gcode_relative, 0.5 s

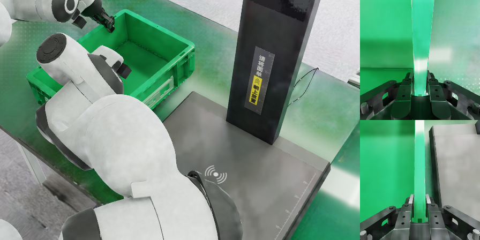R 523 375 143, 43 -2 -90, -5 -100 0, 17. L 759 641 141, 43 -3 -90, 5 100 -1, 17. Camera 40 -168 949, 52 38 -77, 59 -81 0

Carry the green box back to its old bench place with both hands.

T1 G91 G1 X-0.5 Y-0.3 Z-16.7 A0.0 B0.0 C0.0 S0.0
T2 G91 G1 X-0.2 Y-0.5 Z-16.3 A0.0 B0.0 C0.0 S0.2
